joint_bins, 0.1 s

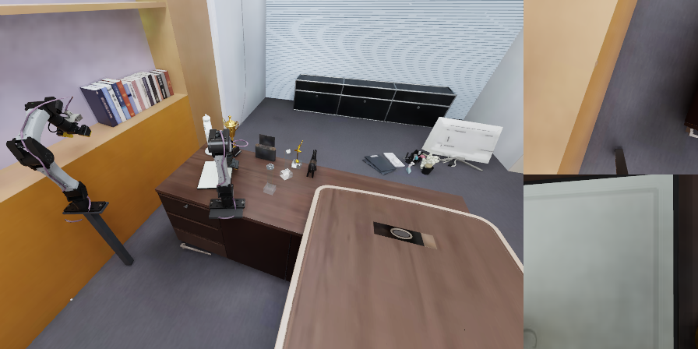R joints 1 90 39 -11 -9 5, 331 -368 22, 46 17 -87, 2 -98 -18, 91. L joints 12 76 98 -83 7 11, 273 438 312, 48 -2 -87, -1 -100 1, 94. Camera -829 -583 908, 77 -1 -64, -2 -100 -1

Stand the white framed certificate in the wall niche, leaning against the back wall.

132 128 128 129 129 130 247 128 128 128 128 128 128 255
